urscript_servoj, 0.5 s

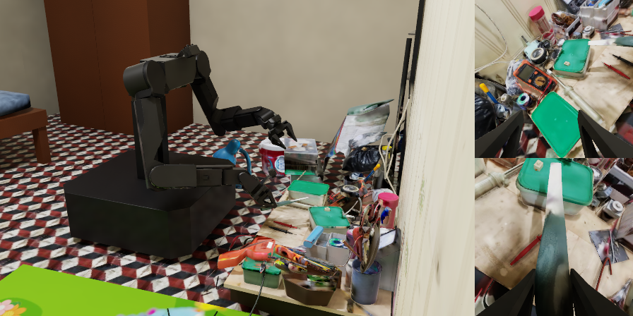R joints -17 17 44 -82 -12 -8 42, 584 -79 117, 68 23 -70, 51 -83 22, 37. L joints 9 -30 -8 105 13 -33 -39, 570 209 280, 76 -40 -51, -62 -65 -43, 58. Torso joints 315. Base. Camera 1013 -1578 878, -34 88 -34, 93 36 0
servoj([-0.3030, 0.2984, 0.7609, -1.4391, -0.2124, -0.1393, 0.7266]) # right
rq_move(160) # right
servoj([0.1562, -0.5284, -0.1444, 1.8279, 0.2247, -0.5739, -0.6789]) # left
rq_move(107) # left
set_torso([0.315])
set_base([0.000, 0.000, 0.0000])

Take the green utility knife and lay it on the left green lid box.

servoj([-0.3918, 0.3793, 0.8725, -1.4392, -0.1877, 0.0865, 0.5857]) # right
rq_move(255) # right
servoj([0.2279, -0.6122, -0.2540, 1.7785, 0.1523, -0.7578, -0.4983]) # left
rq_move(147) # left
set_base([0.000, 0.000, -0.0001])
